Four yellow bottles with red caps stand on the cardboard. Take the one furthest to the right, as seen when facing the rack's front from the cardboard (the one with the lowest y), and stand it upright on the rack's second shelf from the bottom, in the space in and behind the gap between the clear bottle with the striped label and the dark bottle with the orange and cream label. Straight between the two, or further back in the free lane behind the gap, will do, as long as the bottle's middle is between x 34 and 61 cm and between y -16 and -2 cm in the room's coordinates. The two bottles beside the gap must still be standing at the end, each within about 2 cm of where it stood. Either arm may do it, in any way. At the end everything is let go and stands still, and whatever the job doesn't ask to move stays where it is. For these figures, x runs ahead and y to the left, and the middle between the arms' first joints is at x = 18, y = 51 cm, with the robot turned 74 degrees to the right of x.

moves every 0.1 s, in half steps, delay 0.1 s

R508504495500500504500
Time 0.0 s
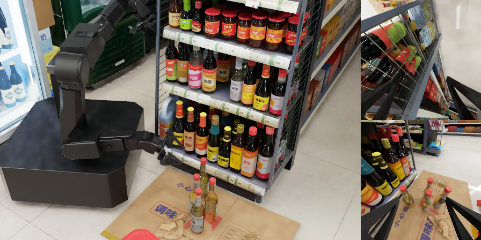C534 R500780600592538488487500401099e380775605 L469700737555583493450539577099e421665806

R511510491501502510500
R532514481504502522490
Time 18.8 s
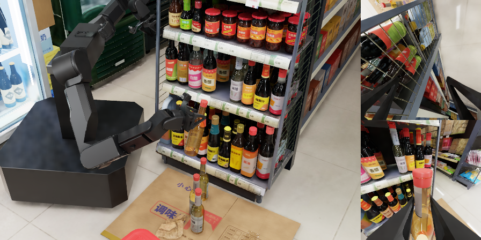C534 R520723596584521550551501414034e413750561 L469700737555583493450539577099e421665806

R509434563503482490490
R507442566503482494490
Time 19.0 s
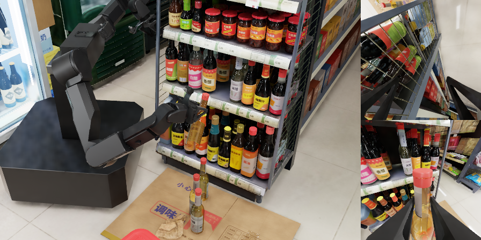C534 R522719602581522555556500417034e418748561 L469700737555583493450539577099e421665806

R510448571500478498490
R513434587501474494490
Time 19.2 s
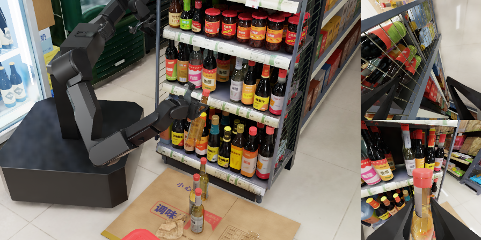C534 R523717606577525559560501420034e422746561 L469700737555583493450539577099e421665806

R509438567503482492490
R507444566503482494490
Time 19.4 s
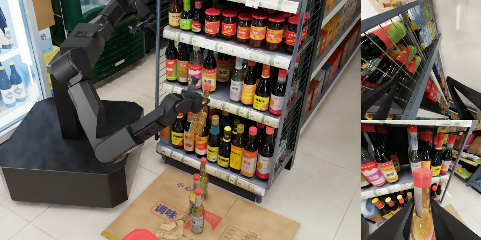C534 R524714613573526563566500425034e427744562 L469700737555583493450539577099e421665806

R508448574502478498490
R513434587502476496490
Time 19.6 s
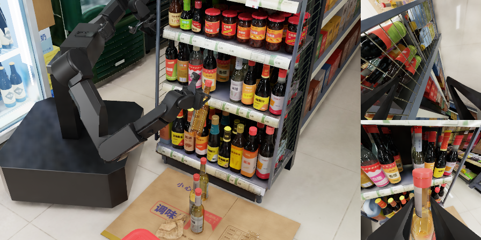C534 R525713617569529566569501428034e431742564 L469700737555583493450539577099e421665806

R507436570503480492490
R504446560503482494490
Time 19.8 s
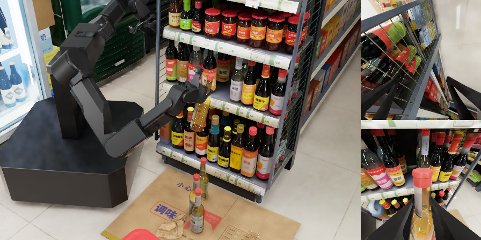C534 R527709624564530570574501432034e437740565 L469700737555583493450539577099e421665806

R506456554502484496490
R507450562502484496490
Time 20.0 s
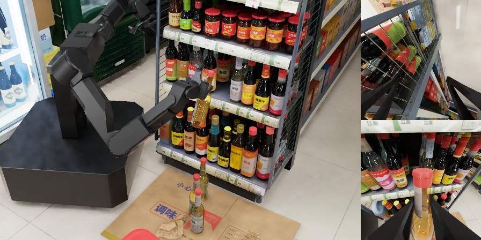C534 R527708627561532572576501435034e440738567 L469700737555583493450539577099e421665806

R502444560503484494490
R499450548505486491490
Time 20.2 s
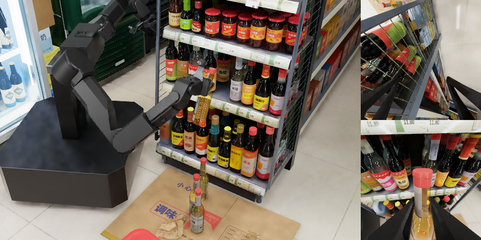C534 R528707631558533574579501438034e444736568 L469700737555583493450539577099e421665806

R500458538505488493490
R498462534506490495490
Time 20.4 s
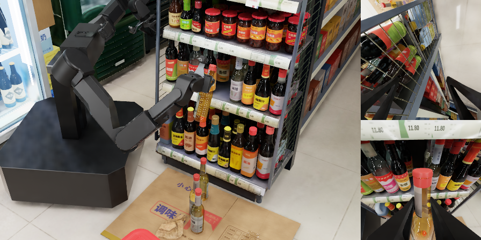C534 R529705633556533576580501440034e446735569 L469700737555583493450539577099e421665806

R498458536505490493490
R494456537505490491490
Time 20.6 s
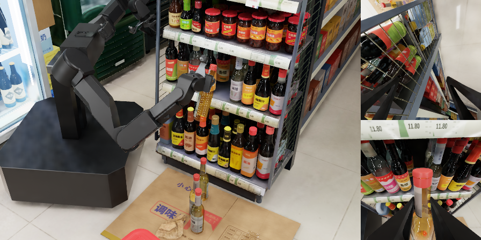C534 R530705635555534576581501442034e447734570 L469700737555583493450539577099e421665806

R496456537503490492490
R496456537505490493490
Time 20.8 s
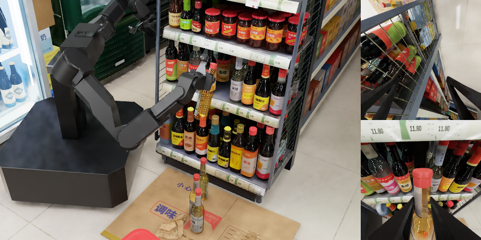C534 R530705636554535577582501443034e448733571 L469700737555583493450539577099e421665806

R495458533505490493490
R493462527505492491490
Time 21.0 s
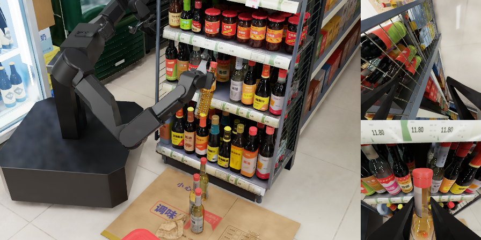C534 R530704638552535578583501444034e449732571 L469700737555583493450539577099e421665806

R492464521505494491490
R492464519507494491490
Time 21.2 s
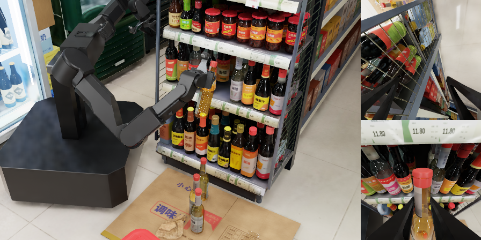C534 R530704638552535578583501444034e450732572 L469700737555583493450539577099e421665806

R492464519507494491490
R492464519505496493490
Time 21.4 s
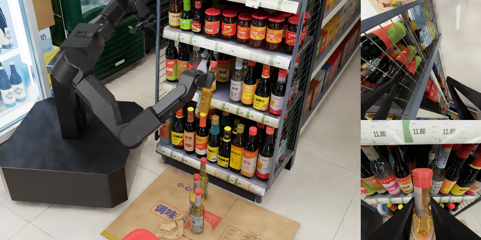C534 R530703638552535578583501445034e450732572 L469700737555583493450539577099e421665806

R494468515505496493490
R493474511503496494490
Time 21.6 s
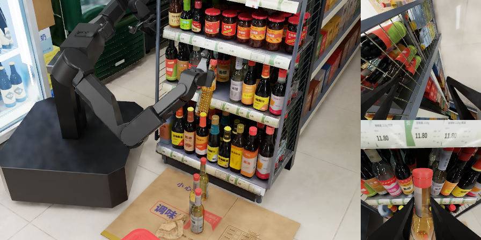C534 R530702640551534579584501446034e451732572 L469700737555583493450539577099e421665806

R496486502
R498496500
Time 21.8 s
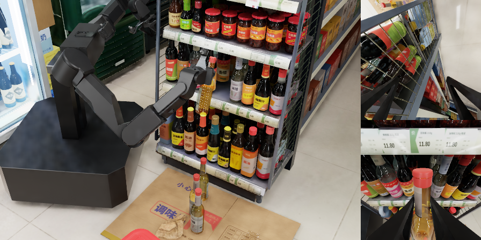C534 R530700640551532580584500446034e451732573 L469700737555583493450539577099e421665806

hold
hold
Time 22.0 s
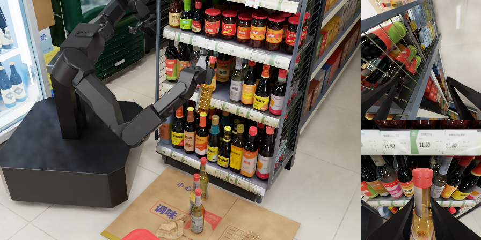C534 R529699640551532580584500446034e451732573 L469700737555583493450539577099e421665806

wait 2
R505502508
R510504515498500502490
R526510533494502505490
R539518546493502507490
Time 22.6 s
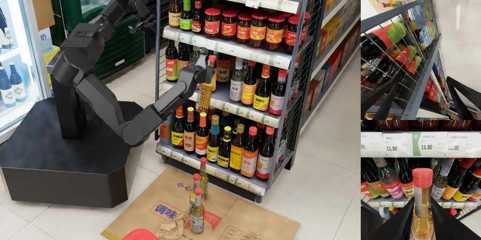C534 R530699642551532580585499447034e453731574 L469700737555583493450539577099e421665806

R544522554493502507490
R544524552493502507490
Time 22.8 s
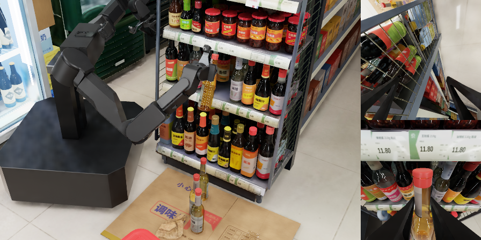C534 R533699647551534579584499446034e456730578 L469700737555583493450539577099e421665806

R539518546495502507490
R537512542
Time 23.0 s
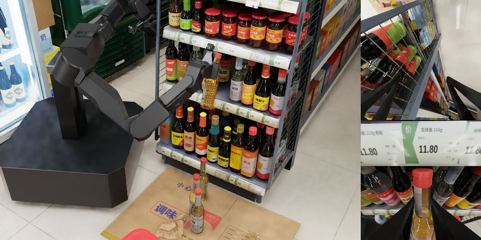C534 R537701652550535579584500446034e459729582 L469700737555583493450539577099e421665806

R532508541
R532508541
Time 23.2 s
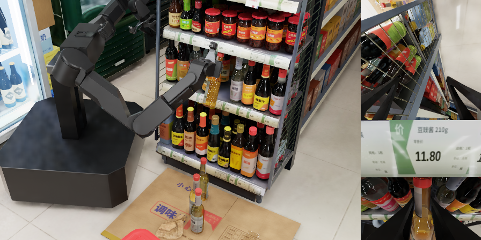C534 R540700656550536579584500446034e461728585 L469700737555583493450539577099e421665806

R525498528500500500490
R516490516
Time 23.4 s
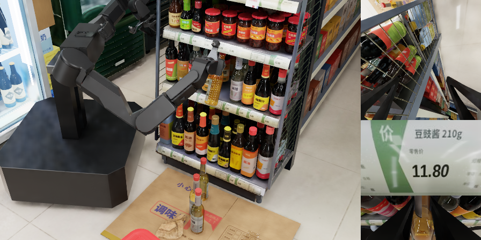C534 R542700660550535579584501446034e463726587 L469700737555583493450539577099e421665806

R511484505502502498490
R510478503504502498490
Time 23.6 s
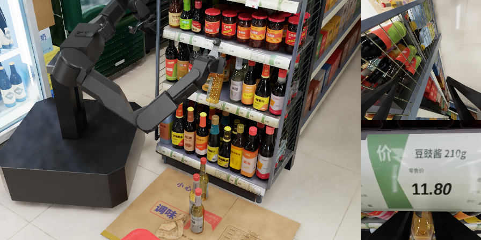C534 R543698661550534580584501447034e464725589 L469700737555583493450539577099e421665806

R511484507508502495490
R513488507511502491490
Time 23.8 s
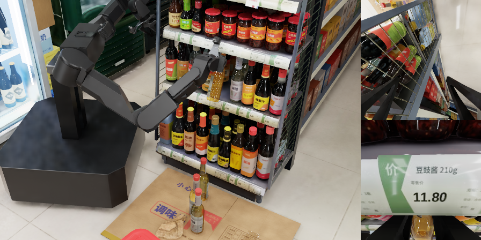C534 R543696662551531580584501446034e465725589 L469700737555583493450539577099e421665806

R511500507513502493490
R511508507515502494490
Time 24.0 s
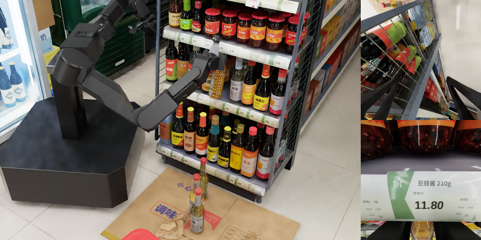C534 R544694663552526582584500446034e465725590 L469700737555583493450539577099e421665806

R511508509515502492490
R511506511515502490490
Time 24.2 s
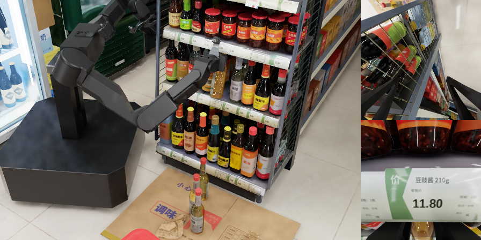C534 R545694664553519583584500446034e464727591 L469700737555583493450539577099e421665806

R511508511517502490490
R509508511517500490490
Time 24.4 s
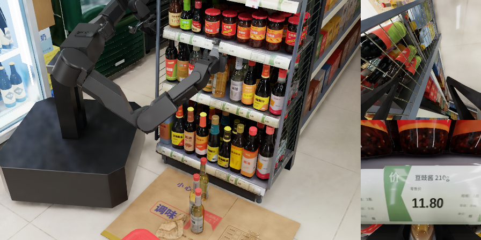C534 R546694665554512583584500446034e464729592 L469700737555583493450539577099e421665806

R509512511515500492490
R511516509513502495490
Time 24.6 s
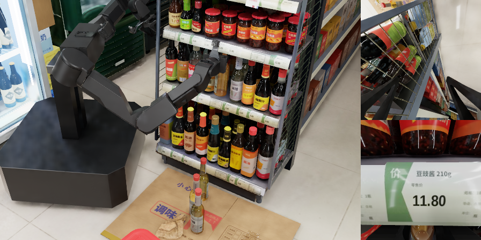C534 R546693666554504584584500446034e463731594 L469700737555583493450539577099e421665806

R507524505508502499490
R504530502
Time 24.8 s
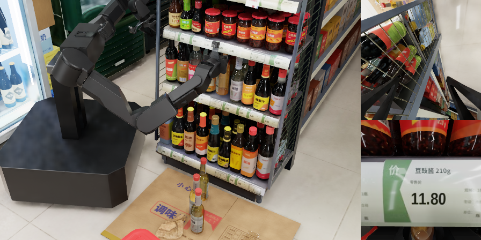C534 R547693667554499584584500446034e463732595 L469700737555583493450539577099e421665806

R504528500
R504522500
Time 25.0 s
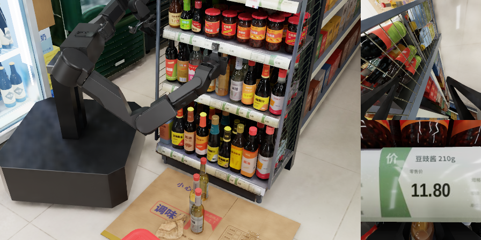C534 R547695667554499584584501446034e462733595 L469700737555583493450539577099e421665806

R504518500
R504516500
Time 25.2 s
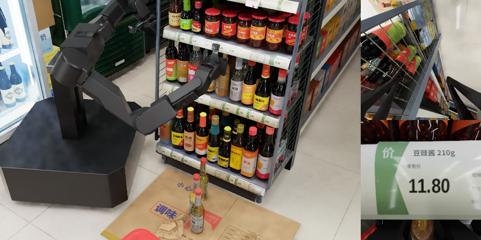C534 R547695667554499584584501446034e462733595 L469700737555583493450539577099e421665806

R504516500
R504516500
R504516500
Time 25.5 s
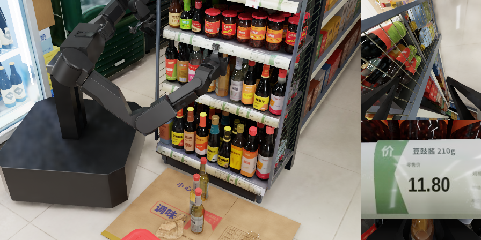C534 R547695667554499584584501446034e462733595 L469700737555583493450539577099e421665806

R502514500
R500508500
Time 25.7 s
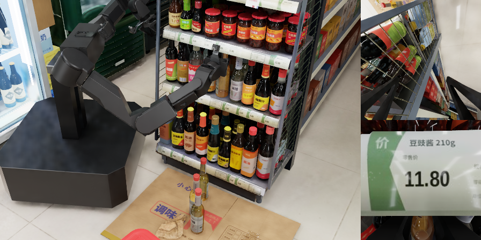C534 R547696667554499584584501446034e462734595 L469700737555583493450539577099e421665806

R500508500
R500508500498500500526
R500508500498500500526
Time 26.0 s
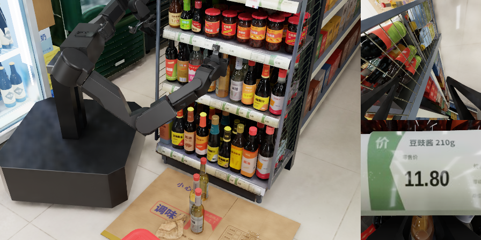C534 R547696667554499584584501446034e462734595 L469700737555583493450539577099e421665806

R500508500498500502524
R502512500498500502506
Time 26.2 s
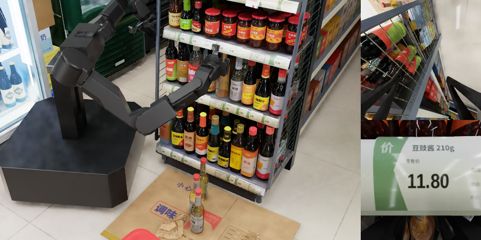C534 R547696667554498584584500446055e462734595 L469700737555583493450539577099e421665806

R502508502
R502508502
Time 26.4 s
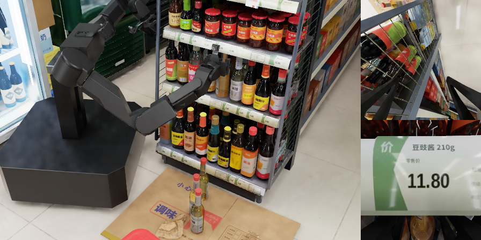C534 R547696667554498584584500446057e462734595 L469700737555583493450539577099e421665806

R502508502
R495506490
R490504481
R475504456
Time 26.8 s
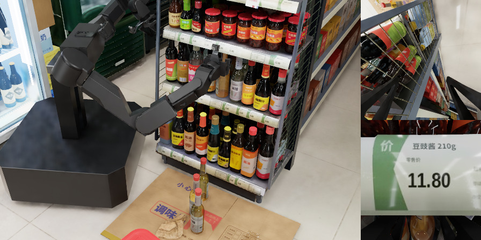C534 R547696667554499584584500446057e462734595 L469700737555583493450539577099e421665806

R463502434
R475504436
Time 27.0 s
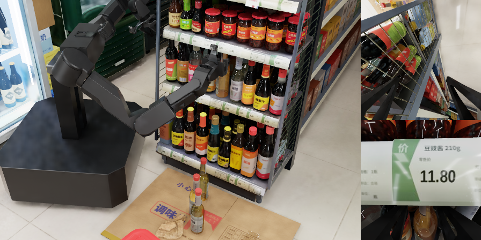C534 R544696665553499585585501447057e460735593 L469700737555583493450539577099e421665806

R473502438
R466498443
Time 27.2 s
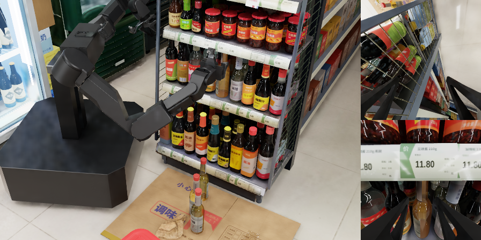C534 R542696659554499584584501446057e457737590 L469700737555583493450539577099e421665806

R465500437
R475504436
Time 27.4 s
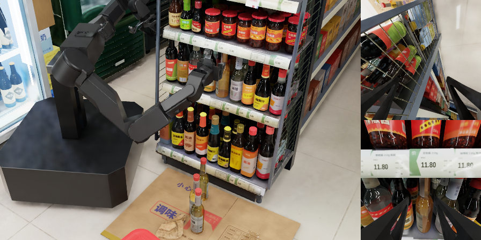C534 R538696655553499585585501447057e455738587 L469700737555583493450539577099e421665806

R477500452
R480500462498500498500
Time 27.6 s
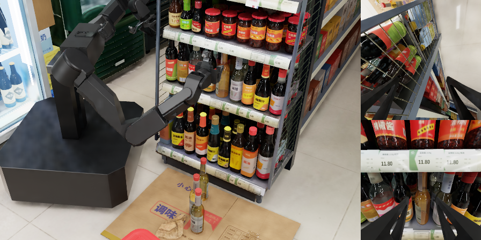C534 R536696650554499584584501446057e452739584 L469700737555583493450539577099e421665806

R484502463
R486502465
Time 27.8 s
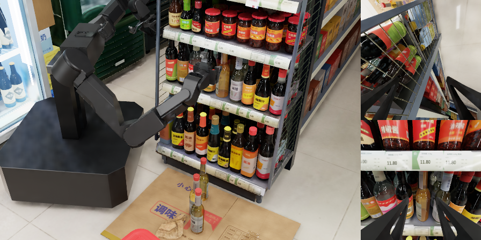C534 R534696648553499585585500447057e451740582 L469700737555583493450539577099e421665806

R489502469
R489502473
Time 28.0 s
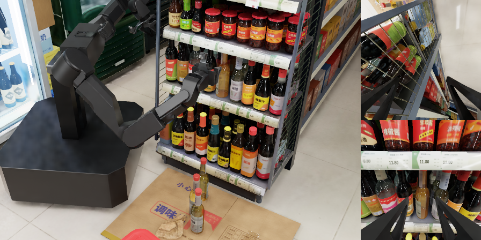C534 R533696646553499585585499447057e450740581 L469700737555583493450539577099e421665806

R489502473
R489502473
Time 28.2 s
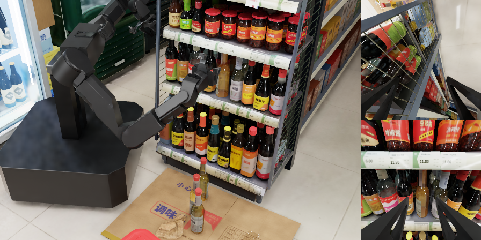C534 R533696645553499585585499447057e449740580 L469700737555583493450539577099e421665806

R489504475
R492502481
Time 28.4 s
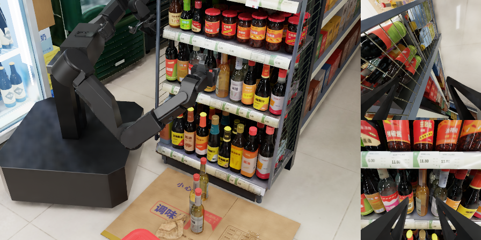C534 R532696644553499585585499447057e449740579 L469700737555583493450539577099e421665806

R494502485
R497502486
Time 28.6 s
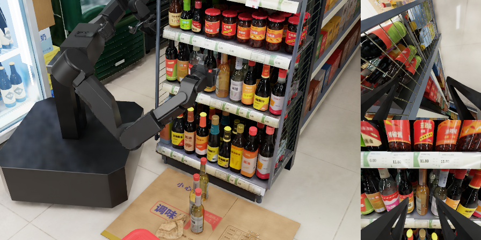C534 R531696644553499585585499447057e448740579 L469700737555583493450539577099e421665806

R499502486
R499502488
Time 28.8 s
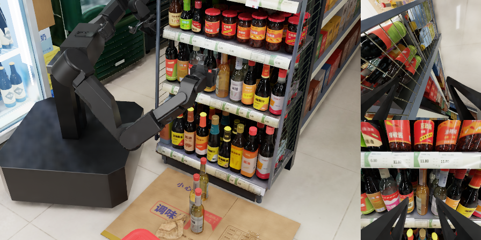C534 R531696643553499585585499447057e448740578 L469700737555583493450539577099e421665806

R499502494
hold
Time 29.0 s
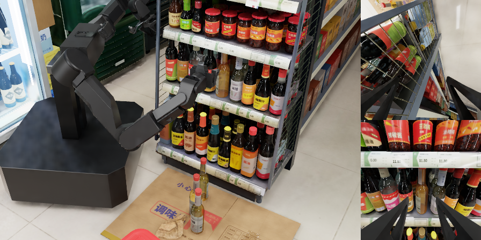C534 R531696642554499584584499446057e448740578 L469700737555583493450539577099e421665806

hold
hold
